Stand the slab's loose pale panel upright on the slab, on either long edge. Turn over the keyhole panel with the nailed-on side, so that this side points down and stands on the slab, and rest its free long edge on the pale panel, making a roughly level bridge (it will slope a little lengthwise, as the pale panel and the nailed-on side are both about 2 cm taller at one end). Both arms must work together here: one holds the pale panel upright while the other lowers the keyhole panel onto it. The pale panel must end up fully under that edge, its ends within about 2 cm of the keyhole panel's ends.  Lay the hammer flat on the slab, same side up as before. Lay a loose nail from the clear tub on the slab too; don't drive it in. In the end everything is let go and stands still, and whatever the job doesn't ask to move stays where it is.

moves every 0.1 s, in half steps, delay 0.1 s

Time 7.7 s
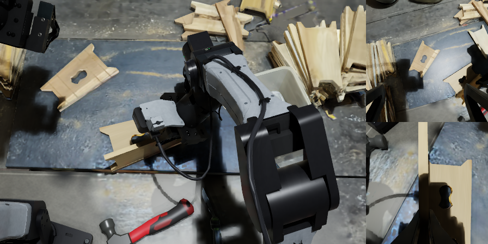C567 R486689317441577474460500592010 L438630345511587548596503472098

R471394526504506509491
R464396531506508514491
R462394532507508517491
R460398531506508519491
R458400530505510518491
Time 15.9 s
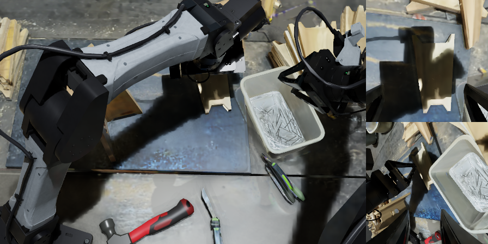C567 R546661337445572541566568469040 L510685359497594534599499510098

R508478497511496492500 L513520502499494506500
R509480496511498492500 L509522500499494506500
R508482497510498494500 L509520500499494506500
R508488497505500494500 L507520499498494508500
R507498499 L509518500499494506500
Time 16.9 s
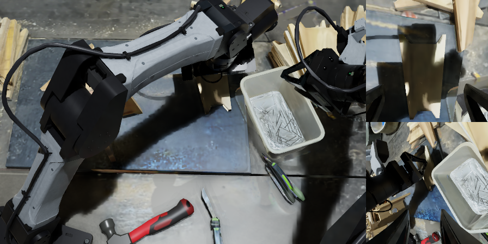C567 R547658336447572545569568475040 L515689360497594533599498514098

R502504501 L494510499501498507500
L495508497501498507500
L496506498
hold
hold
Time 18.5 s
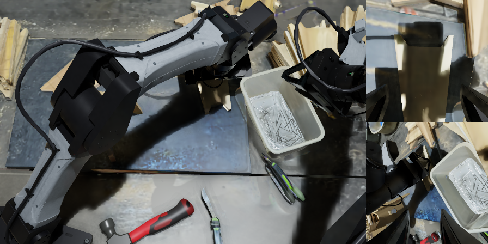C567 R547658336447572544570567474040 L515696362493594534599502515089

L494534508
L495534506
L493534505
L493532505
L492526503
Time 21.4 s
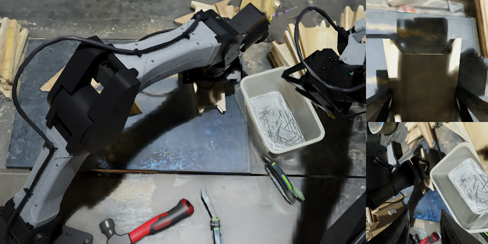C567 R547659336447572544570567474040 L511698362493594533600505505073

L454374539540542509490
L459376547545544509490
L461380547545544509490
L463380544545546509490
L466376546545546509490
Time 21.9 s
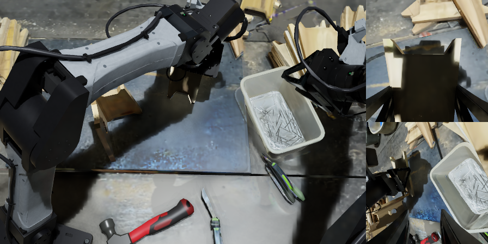C567 R547659336447572544570567474040 L500683365499587549596515476073

R475502510506488501500 L466374546547546508490
R449504522513476502500 L466372546547546508490
R428504531519464503500 L466374541547548508490
R415500536523458503500 L469372540546548507490
R417496537526456502500 L473376536546550507490
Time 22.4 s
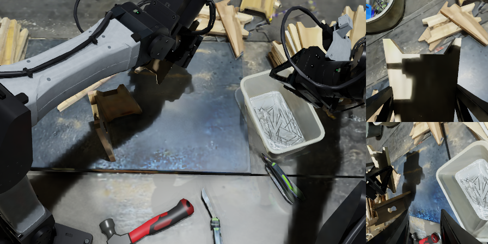C567 R541660339442571541571568482040 L492670369507579561586527456073

R417494537528458503500 L477380533545550504490
R417494537530456504500 L478392527545552504490
R418496535528456503500 L479398523545552504490
R418496535528456503500 L482410518545554504490
R419496533528456503500 L486416515547554505490
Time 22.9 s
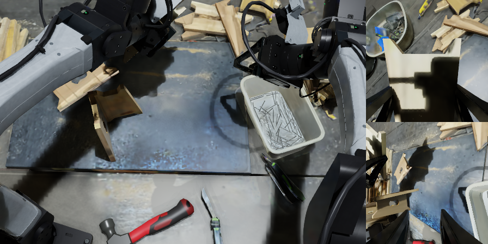C567 R525661346432566533572569510040 L482659372519569569568541439073

R417498532527456504500 L487430509547556505490
R416498530527456504500 L488438505547556505490
R415500527526456506500 L490450502549556504490
R415500523524456505500 L493456501549558504490
R416500521522456504500 L495468497552558503490
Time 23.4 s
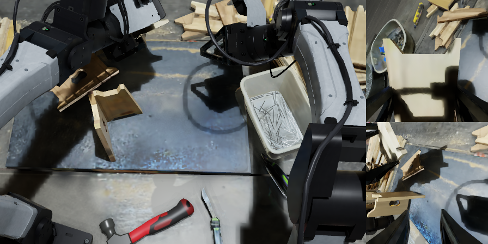C567 R508661355423560522564565541040 L474662370536563569542555428073

R417502519520456505500 L497472496552558503490
R441502506513468504500 L509456500547546501490
R446506500511470505500 L511452501546544498490
R453506497509472504500 L512448504546540498490
R451504505509472504500 L502460501543538499490
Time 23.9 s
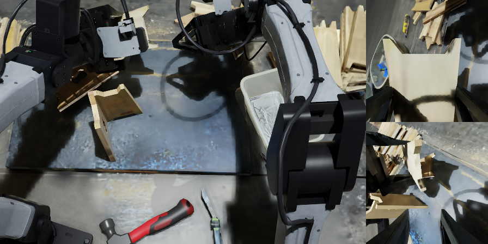C567 R497662359420558514554560559040 L471669368550557565521565427073

R459506497504478504500 L505456503537528498490
R464506491503480504500 L509452504536526495490
R470506489501482503500 L510454507533524496490
R470504494503482504500 L504460506530522497490
R470506492500484504500 L504462506529520496490
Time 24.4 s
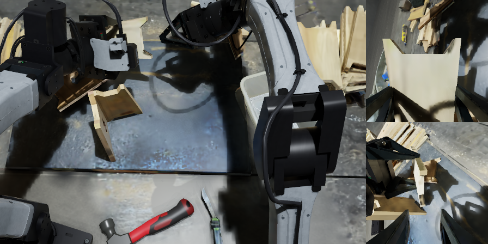C567 R491662362418557509546556569040 L469671366557553563510572431073

R472508488498484504500 L504466504526520497490
R474508489498486504500 L504470504524518496490
R474506489498486504500 L504472504524518496490
R475508488498488504500 L505474507521516497490
R479508488496490504500 L507470508520514496490
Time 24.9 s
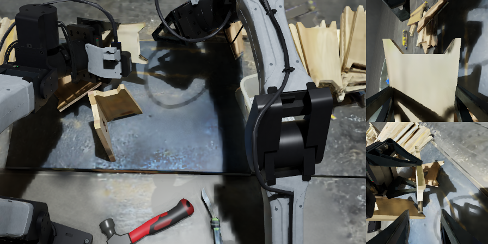C567 R487662364418557505542553574040 L467673365561550561503576435073

R485508486494492504500 L509464509518510495490
R488506487496494504500 L508462511517508493490
R491506487494494504500 L508464511516506495490
R491506487494494504500 L508464511514506494490
R491506487494496504500 L507468508513504496490
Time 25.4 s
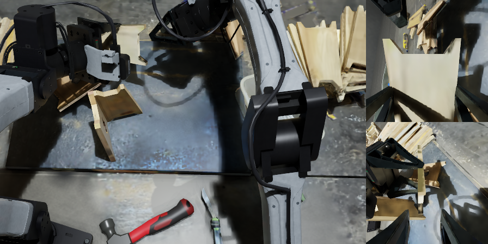C567 R486662364418557503540553575040 L468672365564548560501578437073

R491506487496496503500 L505474507509502496490
R492504489 L502480505508500497490
R496500494 L500484504
R500494500 L498488504
R502494501 L499492502
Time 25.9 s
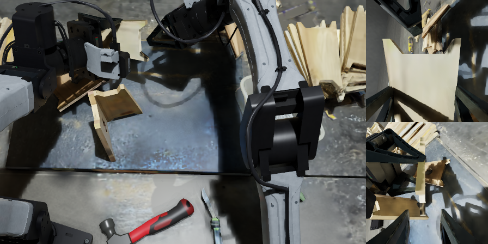C567 R484663362417556500538556574040 L469670366566544561501580441073

R502496501 L499492502
R502496501 L499494502
R502496501
R502494501
R502494501
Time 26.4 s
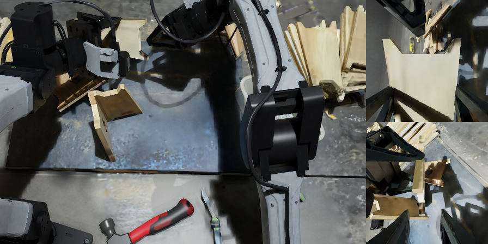C567 R484664362417556500537556574040 L469669366566543562501581441073

R502494501
R502494501
R502492501
R502490501
R502490501
R502490501
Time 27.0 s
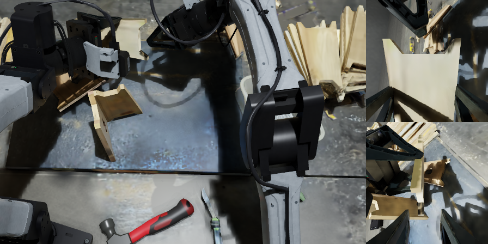C567 R484664362417556500537556574040 L469669366566543562502581441073

R476504499
R449516499
R437524500
R434528503499500497500
R454524508
R474522512
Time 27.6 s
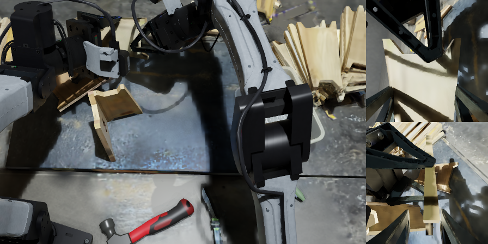C567 R475666360416555498535556575040 L469669366566543562502581441073

R489524513498504495500
R497524510498504495500
R498522508498504495500
R498522508498504495500
R499524506496504494500
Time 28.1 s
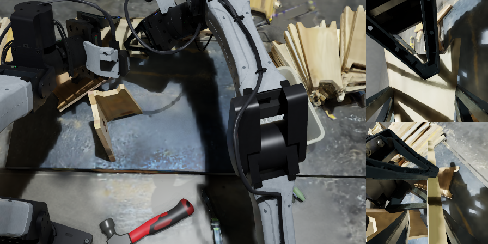C567 R473666361416554500536555575040 L469669366565543562502581441073

R500522504496502494500
R498520504498502495460
R497518501497500496460
R497516501497500496482
R494512495497498501491
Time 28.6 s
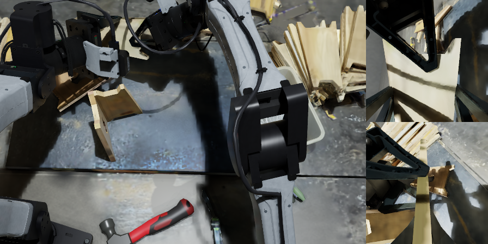C567 R474667362418556502539554575009 L469668366566543562502581442073

R494510495497498501491
R494510495497498501491
R495510497 L500502500497500501526
R495510497 L500502500497500501526
R495510497 L500502500498500499519
R505504503 L500508496
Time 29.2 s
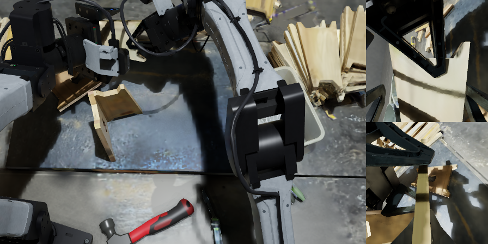C567 R472668361418557500538555575009 L468668367565543562502581442097

R513500506 L503508495
R511498505 L503508495
R507500504 L492490476
R507500504 L480470454496502500500
R521516490513500500491 L478444460482508496500
R532532476528500498491 L481424475473514491500
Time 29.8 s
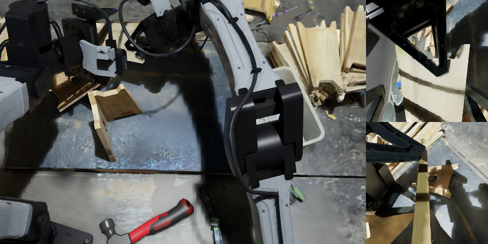C567 R472669361417556499537555574009 L466665364564544562503580440098

R533520474533500496491 L494438490470518492500
R531482491558500500491 L501450494461522489500
R528458507578498501491 L504468488447524489500
R524454510569500501491 L503482486453520490500
R528468512570500499491 L503478472453518488500
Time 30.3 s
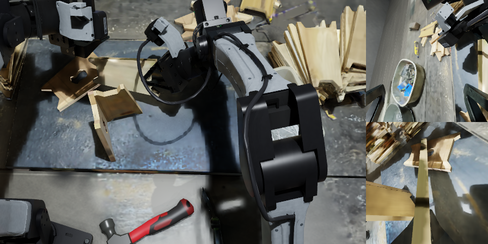C567 R479684349419558503538549579009 L463648369570548552503571430098

R531486509572500498491 L503482453445518484500
R542502492573500496491 L503492435442512482500
R544502493578500496491 L503506414442504482500
R535504511575500497491 L503532390444500483500
R528514521566502497491 L503534386450494484500
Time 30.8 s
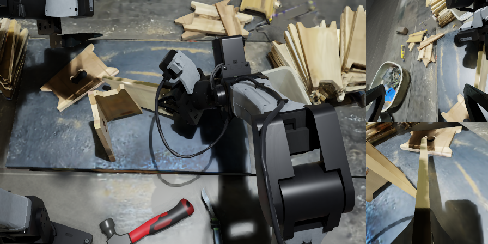C567 R487692341419555519537524590010 L462645363575556535504550413098

R516506530547504495491 L503534386458490486500
R513496533532506494491 L504530393462488486500
R511492532521508493491 L503530399465488485500
R507492526514506494491 L503534403465486485500
R506494519511504496491 L503524430472490488500
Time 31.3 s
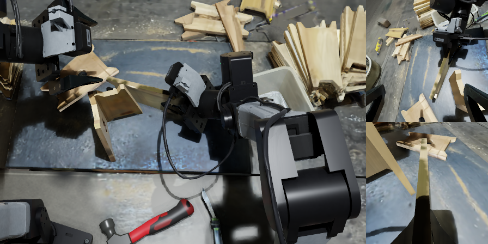C567 R489694342419550529536505593010 L462652343575559528515527405098

R505494516508504497491 L505520436472492488500
R504494515508504497491 L504518442475492488500
R502494510505504498491 L503526436474492489500
R501494507 L503516448480496490500
R499496502 L506510456483498489500
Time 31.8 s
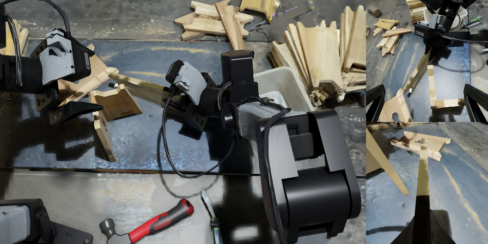C567 R489694344420550533538500593010 L461656334575560527521516404098

L504512460483498489500
R499496497 L506516456482498491500
R499496497 L507510459485498490500
R499498497 L507508463487498491500
R499496497 L506508465487498491500
